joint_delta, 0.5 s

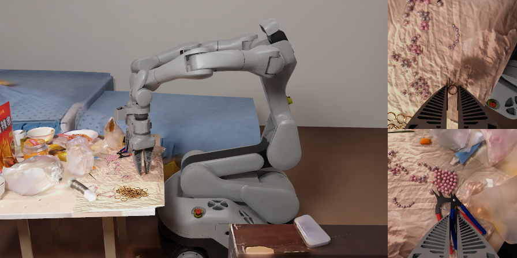R joints 15 -7 -97 -44 105 -69 -14, 474 -16 20, 18 11 -98, 53 -85 0, 13. L joints -31 36 120 -86 -68 63 -30, 383 214 17, 1 0 -100, -86 -50 0, 23. Base. Camera 188 1861 809, -1 -94 -34, -100 1 0

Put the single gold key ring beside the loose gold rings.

R500500500500500500500493 L501499499502501500498496 B500500500
